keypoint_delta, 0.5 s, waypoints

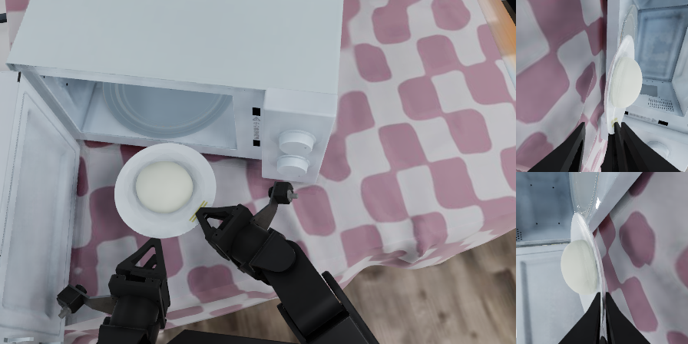R -82 700 222, -72 41 56, 35 91 -22, 5. L -151 692 161, 10 42 90, 5 -91 41, 35. Camera 795, 0 92 39, 100 0 0

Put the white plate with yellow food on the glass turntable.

R500500500502504499498496501 L501508522499505497500490505
